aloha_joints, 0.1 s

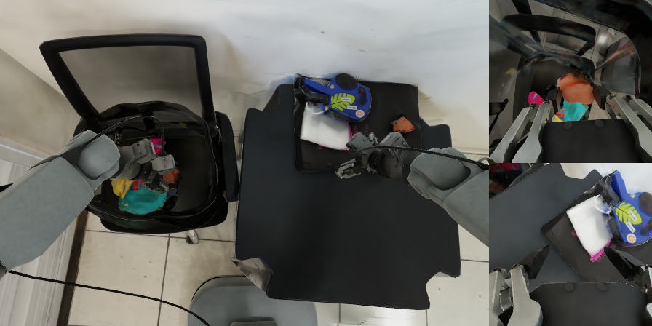R joints -105 -65 34 100 113 -6 -17, 549 -215 101, 36 26 -90, 73 -67 10, 100. L joints 116 49 -47 -88 -75 10 45, 476 272 47, 0 -31 -95, -95 -30 10, 51. Camera 345 87 894, 21 -3 -98, 1 -100 3
[2.029, 0.854, -0.819, -1.544, -1.302, 0.183, 0.788, 0.50, -1.829, -1.126, 0.597, 1.749, 1.972, -0.104, -0.300, 1.00]

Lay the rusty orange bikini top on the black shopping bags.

[1.988, 0.841, -0.816, -1.561, -1.322, 0.212, 0.799, 0.47, -1.798, -1.109, 0.586, 1.802, 1.948, -0.065, -0.273, 0.99]
